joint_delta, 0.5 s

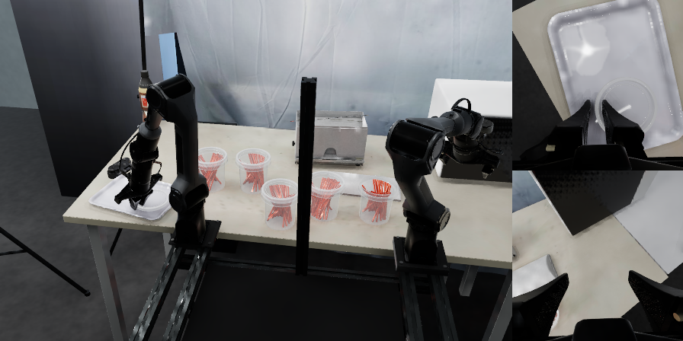R joints -35 55 -34 4 40 -6, 200 -428 193, 49 -30 -81, -52 -85 0, 100. L joints 59 89 -21 14 11 -14, 117 508 22, 16 28 -95, 87 -49 0, 20. Camera -966 -34 836, 85 14 -52, 16 -99 0

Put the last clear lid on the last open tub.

L499499502504498496480
